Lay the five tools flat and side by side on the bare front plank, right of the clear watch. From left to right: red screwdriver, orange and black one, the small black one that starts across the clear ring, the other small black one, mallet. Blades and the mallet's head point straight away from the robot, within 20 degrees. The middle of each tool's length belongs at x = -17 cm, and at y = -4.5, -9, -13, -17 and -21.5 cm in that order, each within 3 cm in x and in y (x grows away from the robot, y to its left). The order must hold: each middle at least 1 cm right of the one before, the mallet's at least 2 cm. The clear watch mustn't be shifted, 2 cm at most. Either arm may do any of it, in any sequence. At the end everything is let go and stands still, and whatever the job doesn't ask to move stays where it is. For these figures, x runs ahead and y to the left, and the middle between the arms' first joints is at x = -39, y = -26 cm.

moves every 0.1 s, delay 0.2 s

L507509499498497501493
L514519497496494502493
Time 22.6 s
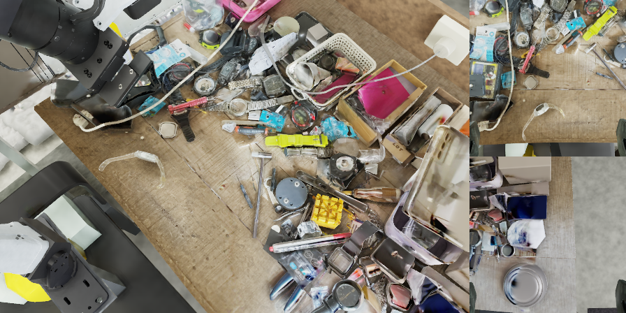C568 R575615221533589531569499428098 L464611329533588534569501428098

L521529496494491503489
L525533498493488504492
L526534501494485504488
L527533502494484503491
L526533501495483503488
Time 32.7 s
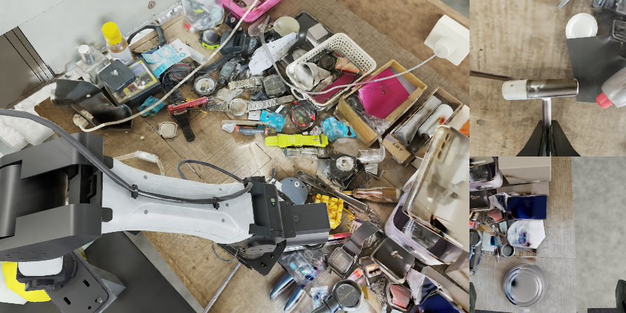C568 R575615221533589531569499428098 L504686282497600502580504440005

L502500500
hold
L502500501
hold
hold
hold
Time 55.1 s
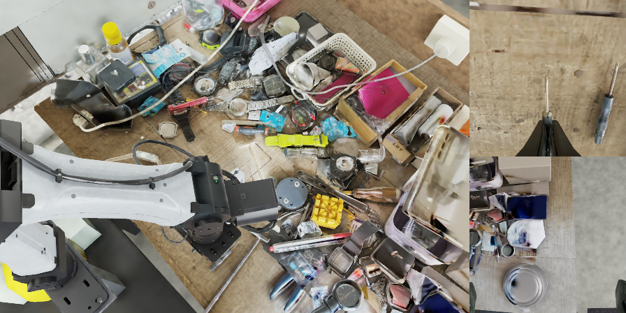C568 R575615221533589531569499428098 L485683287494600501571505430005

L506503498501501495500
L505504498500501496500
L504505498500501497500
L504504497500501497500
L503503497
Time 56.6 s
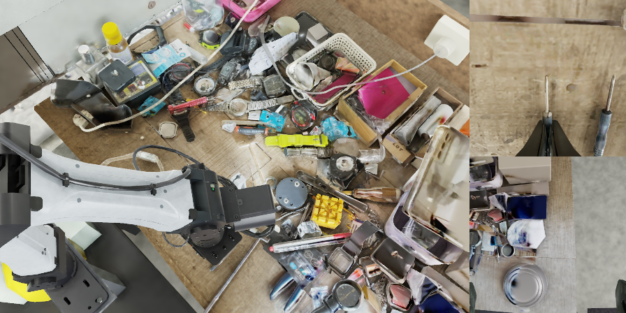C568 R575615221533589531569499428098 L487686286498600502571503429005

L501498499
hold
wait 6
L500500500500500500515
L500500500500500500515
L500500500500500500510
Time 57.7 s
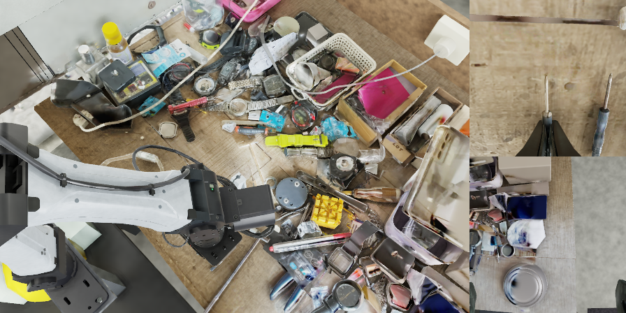C568 R575615221533589531569499428098 L487686286499600502570502429007

hold
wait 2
L500489500
L500478500
L504469508500504500500
L509465516500508500500
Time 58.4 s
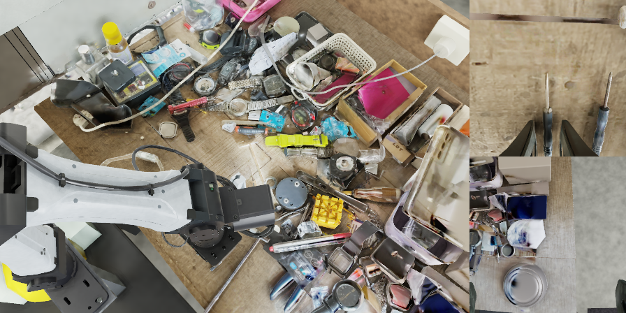C568 R575615221533589531569499428098 L486685286499600502570502429019

L511474527500514501500
L510484535500517503500
L510494538500520504500
L512502538499523505500
L513505538499524504500
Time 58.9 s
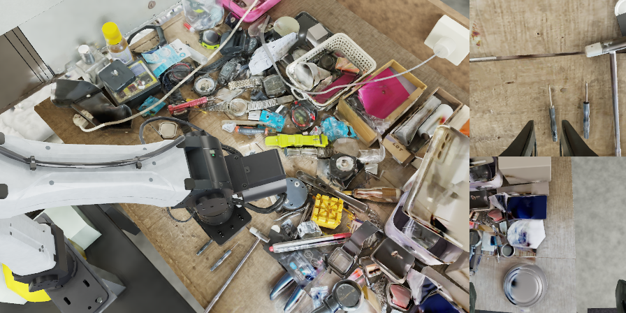C568 R575615221533589531569499428098 L492674294503600503562501422019

L515504540500525503500
L516504540500525503500
L516504541500525503500
L516505541500525503500
L514505541499525503500
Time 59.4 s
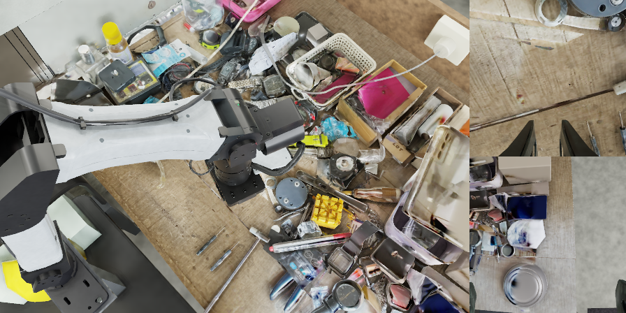C568 R575615221533589531569499428098 L498674309502600503540502408019

L514506540499525503500
L513506539499524503500
L507507527499518503500
L504507524499516503500
L503507523499515504500
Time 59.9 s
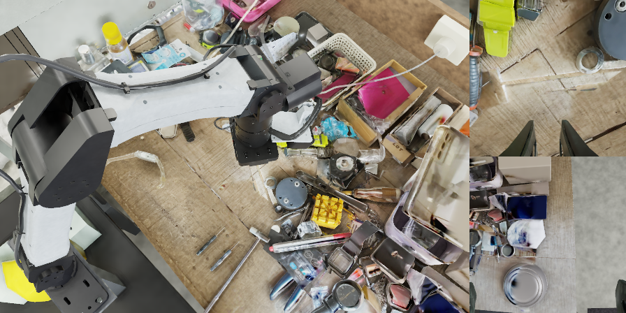C568 R575615221533589531569499428098 L506673325503600503514503401019

L506507525499514503500
L504508522499511503500
L500509517499509503500
L500508515499508503500
L500508515499507503500
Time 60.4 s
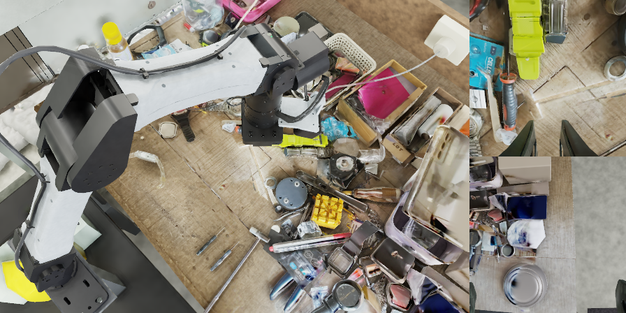C568 R575615221533589531569499428098 L509673333503600503497503400019

L501508515499506503500
L499509514499505503500
L499509514499505503500
L499509514499504503500
L498509512499503503500
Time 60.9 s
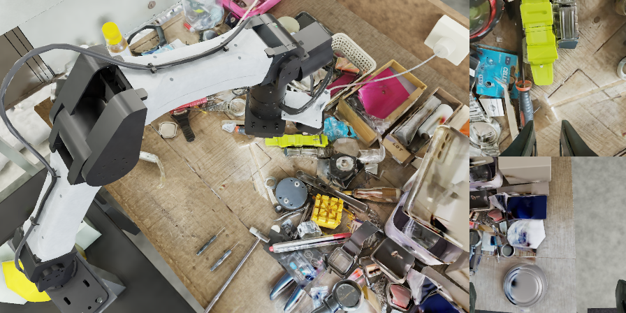C568 R575615221533589531569499428098 L511673336503600503489503401019

L497510509499502503500
L496510506499501503500
L496510506
L497509506
L497509506
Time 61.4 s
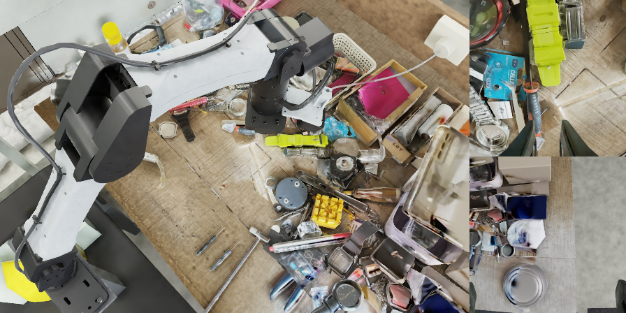C568 R575615221533589531569499428098 L511673338502600503485503401019

L497508505
L497505504
L499501502
hold
hold
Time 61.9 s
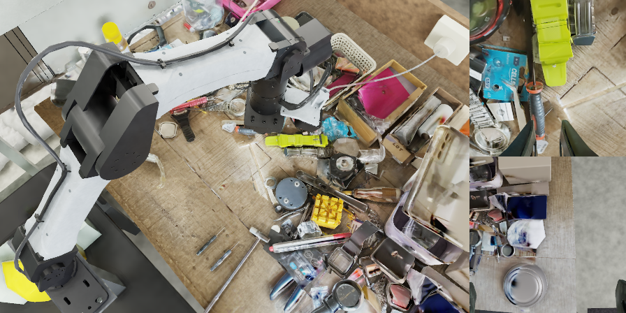C568 R575615221533589531569499428098 L510676340500600502486502401019

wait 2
L500507503
L499513507500498500500
L499519507
L499521507
L500519504
L500516502
L500514501
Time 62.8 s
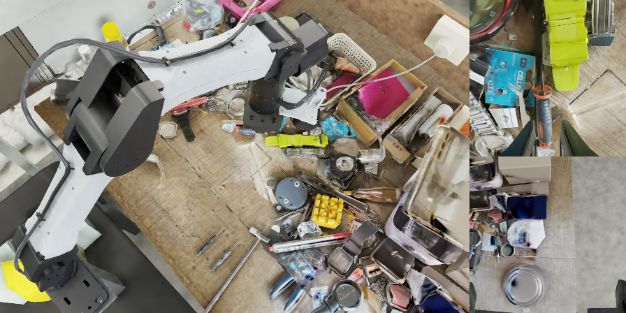C568 R575615221533589531569499428098 L510679341500600502487502401019

L500514500
L499514500
L499515500
L499515500
L499512500
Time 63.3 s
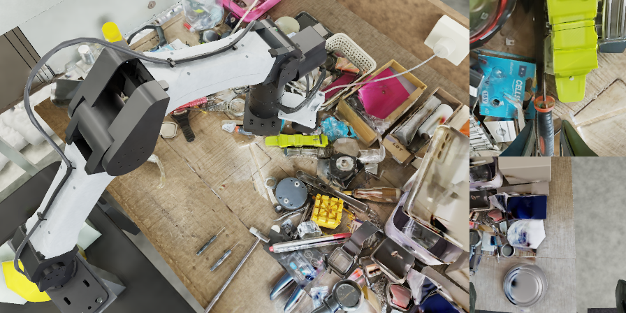C568 R575615221533589531569499428098 L510683342500600502487502401019

L499509500
L499506500
L499506500
L498506500
L498506500
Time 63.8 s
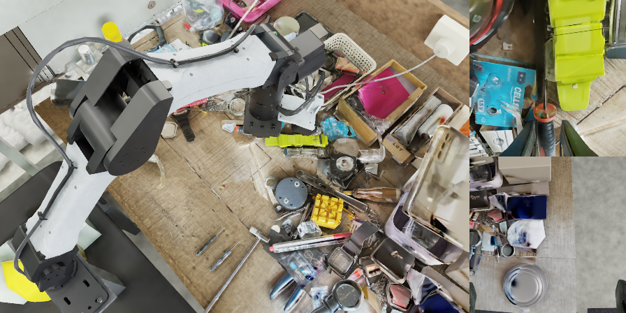C568 R575615221533589531569499428098 L510685342500600502487502401019

L498505499
L499503500
hold
hold
hold
